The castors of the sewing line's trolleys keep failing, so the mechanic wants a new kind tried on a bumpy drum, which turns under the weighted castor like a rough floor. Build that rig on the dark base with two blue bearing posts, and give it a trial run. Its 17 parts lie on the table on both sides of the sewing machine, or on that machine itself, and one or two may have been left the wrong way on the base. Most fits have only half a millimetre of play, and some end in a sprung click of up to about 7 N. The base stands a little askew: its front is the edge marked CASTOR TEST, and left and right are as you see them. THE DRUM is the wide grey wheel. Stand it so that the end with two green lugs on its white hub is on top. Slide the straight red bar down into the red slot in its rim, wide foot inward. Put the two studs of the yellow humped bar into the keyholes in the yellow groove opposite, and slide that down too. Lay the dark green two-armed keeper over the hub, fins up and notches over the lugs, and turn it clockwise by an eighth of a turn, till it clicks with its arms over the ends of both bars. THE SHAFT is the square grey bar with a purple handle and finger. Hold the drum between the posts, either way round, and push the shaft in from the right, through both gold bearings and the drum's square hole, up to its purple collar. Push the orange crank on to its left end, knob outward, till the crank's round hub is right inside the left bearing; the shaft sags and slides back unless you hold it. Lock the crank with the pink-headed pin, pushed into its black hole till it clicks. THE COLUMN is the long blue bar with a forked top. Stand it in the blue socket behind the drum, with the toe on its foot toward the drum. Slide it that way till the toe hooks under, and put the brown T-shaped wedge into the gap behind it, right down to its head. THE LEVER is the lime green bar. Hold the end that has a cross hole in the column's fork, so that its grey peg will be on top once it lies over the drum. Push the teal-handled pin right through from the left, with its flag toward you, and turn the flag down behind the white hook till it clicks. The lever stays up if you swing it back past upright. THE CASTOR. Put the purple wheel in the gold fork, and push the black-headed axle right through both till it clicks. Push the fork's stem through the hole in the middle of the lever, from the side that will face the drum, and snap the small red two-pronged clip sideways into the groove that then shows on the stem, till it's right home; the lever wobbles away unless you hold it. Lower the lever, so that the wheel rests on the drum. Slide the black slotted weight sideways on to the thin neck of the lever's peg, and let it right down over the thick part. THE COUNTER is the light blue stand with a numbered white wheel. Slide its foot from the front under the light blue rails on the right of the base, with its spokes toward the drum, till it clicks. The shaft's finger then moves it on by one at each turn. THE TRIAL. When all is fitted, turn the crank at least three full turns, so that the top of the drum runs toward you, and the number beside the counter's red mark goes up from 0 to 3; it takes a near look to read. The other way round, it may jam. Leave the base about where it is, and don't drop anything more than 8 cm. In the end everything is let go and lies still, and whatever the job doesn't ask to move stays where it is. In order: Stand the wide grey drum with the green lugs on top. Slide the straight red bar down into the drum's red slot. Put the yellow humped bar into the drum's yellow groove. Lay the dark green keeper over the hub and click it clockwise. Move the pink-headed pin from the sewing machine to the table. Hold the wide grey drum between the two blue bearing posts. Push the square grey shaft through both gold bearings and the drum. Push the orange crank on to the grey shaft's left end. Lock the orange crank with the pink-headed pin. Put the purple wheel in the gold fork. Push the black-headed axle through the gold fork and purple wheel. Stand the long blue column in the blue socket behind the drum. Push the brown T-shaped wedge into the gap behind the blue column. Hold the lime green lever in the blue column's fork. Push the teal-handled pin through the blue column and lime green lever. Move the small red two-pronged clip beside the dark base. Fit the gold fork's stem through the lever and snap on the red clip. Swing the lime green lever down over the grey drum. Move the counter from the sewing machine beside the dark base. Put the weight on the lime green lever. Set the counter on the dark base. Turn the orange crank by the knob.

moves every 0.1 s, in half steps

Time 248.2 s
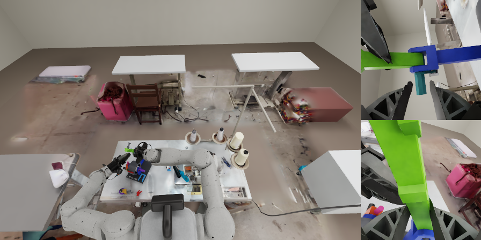C548 R408747396424548544533470590024e529686344 L401755396568500573494600506027e370706288

R509492525451502519500 L517486388487512570505
R510496527449502520500e509542499 L525470378489516577505
R510500527449502520500e501548497 L527472377490520582500
R510504527450502517500 L528496383487526581500
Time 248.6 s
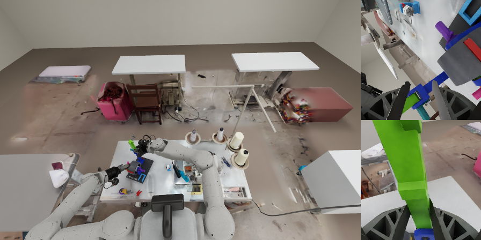C548 R410746400417550523533513593024e530694344 L406756368562551560436577500034e366684262

R508504524454502517500 L529516392484530581500
R503502517466502514500 L531552403481536575500e509456480
R503506512476502508500 L535574412478542570500e500480519
R499502503489500505512 L535610412468546565505
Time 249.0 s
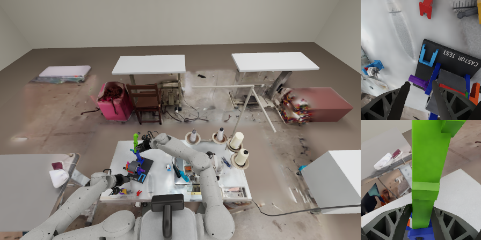C548 R411746403413548513532534588024e527697343 L410765351539583540408538511034e367676256

R498502501497500502512 L539614426469546560505
R506498499498500501507 L539600445474540549505
R512494497 L541586453477536538500
R527484495 L530558469484524524500
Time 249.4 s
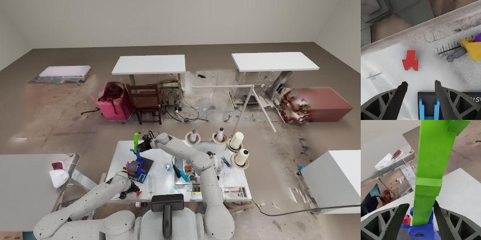C548 R413746403413547513532536588035e529697343 L415787338509599513406504535040e365691271

R535476492 L524538478490516514500
R532480494 L510518489495508508500
R519486493e528506499 L507508496
R507492493e513510499
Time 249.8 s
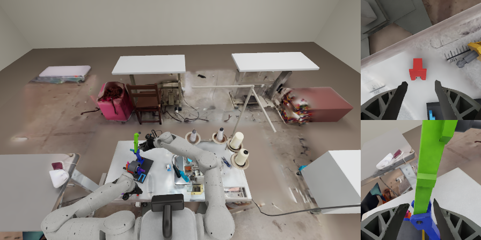C548 R418742402413547513532536588035e536696344 L417791336505599510408500539040e366695275

R501496497
R498502497
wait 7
L500512500
L501526502
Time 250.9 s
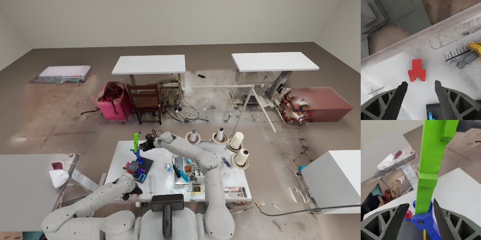C548 R418742402413547512532536588035e536697344 L417792336504599510408500539040e366696275

L506538501
L506544501
L506540501
L503534501
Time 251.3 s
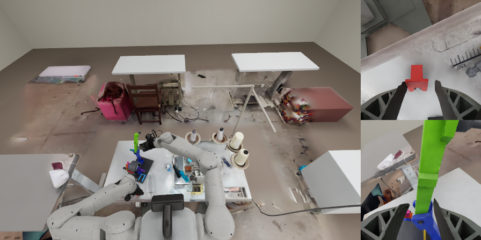C548 R418742402413547512532536588035e536697344 L417800337504599510408500539040e367700278

L503518501502500499473
L502506499500500500473
L502500499500500500483
L502500499499500498488
